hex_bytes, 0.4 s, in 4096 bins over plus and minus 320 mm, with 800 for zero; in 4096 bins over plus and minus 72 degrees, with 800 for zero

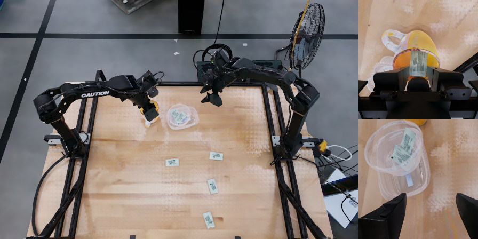R 107 913 537, -61 78 -13, -2 16 99, 49. L -130 939 497, 30 94 17, -50 0 86, 32. Camera 1039, 0 91 42, 100 0 0

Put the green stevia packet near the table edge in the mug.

8008008008008008005F28138008258008008006FB
